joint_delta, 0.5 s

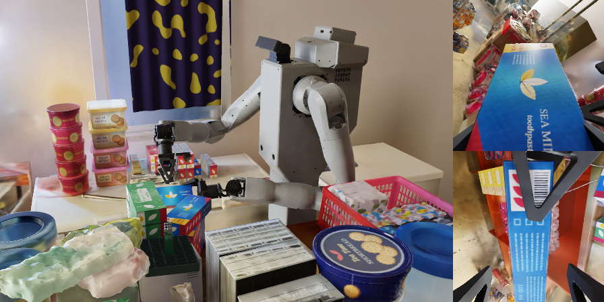R joints -36 -32 41 99 29 39 70, 577 -5 94, 8 65 -76, 10 75 65, 70. L joints -15 5 -16 -115 51 9 -12, 536 57 38, 95 -28 -11, -10 -65 75, 77. Camera 926 1636 820, -32 -88 -34, -94 34 0

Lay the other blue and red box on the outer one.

R472454505527446485516501 L505501512421440523372459
